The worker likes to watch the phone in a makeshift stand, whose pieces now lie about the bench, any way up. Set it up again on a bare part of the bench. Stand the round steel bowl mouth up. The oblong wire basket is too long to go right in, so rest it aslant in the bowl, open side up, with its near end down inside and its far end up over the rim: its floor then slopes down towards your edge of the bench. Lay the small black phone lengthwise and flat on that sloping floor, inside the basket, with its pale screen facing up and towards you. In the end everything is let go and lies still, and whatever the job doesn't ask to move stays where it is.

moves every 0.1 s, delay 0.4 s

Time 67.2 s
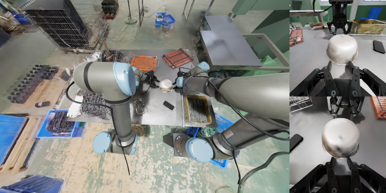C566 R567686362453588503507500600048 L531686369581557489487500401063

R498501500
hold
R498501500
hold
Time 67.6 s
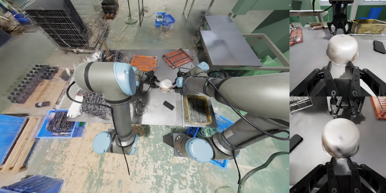C566 R567687362453588503507500600048 L532686369581557490487500401063

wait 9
L502500499
L502500499
L503500499
R498501499 L504500499
R498500499 L504500499
R498500499 L503500498
R498500499 L503500498
R497500499 L503500498
R497500499 L503500498
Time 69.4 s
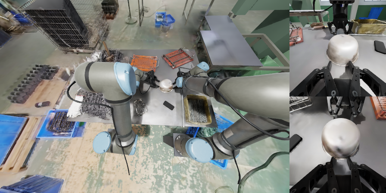C566 R567687363454589504507500600049 L532686370581558490488500401063

R497500499 L503500498
R497500499 L503500498
R497500499 L503500498
R497500499 L503500498
R497500499 L503500498
R497500499 L503500498
R497500499 L503500498
R497500499 L503500498
R497500499500501501500 L504500498
R497500499 L504500498
R497500499500503501500 L504500498499501500500
R496501499500503501500 L504499497497500500500
R496500499 L504498496495500500500
R495500500 L504497497494499500500
R500500500 L500500500500500500500
R500500500 L500500500500500500500
R502500497 L500499499
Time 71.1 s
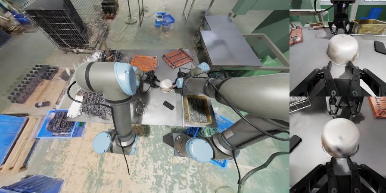C566 R567687362454588505511500599049 L532686370581558489488498401063

hold
hold
hold
hold
